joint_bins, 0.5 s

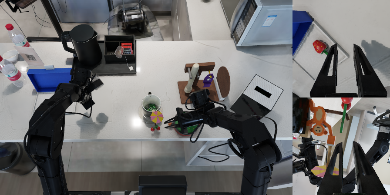R joints 22 118 -66 6 52 110, 319 -56 105, -4 84 -54, -96 -19 -22, 14. L joints -7 121 -90 33 11 44, 445 309 100, 40 15 -90, -65 -64 -40, 20. Camera 2 28 918, 48 1 -88, 1 -100 0

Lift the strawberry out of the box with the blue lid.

128 128 128 128 128 128 37 157 140 104 146 103 82 53
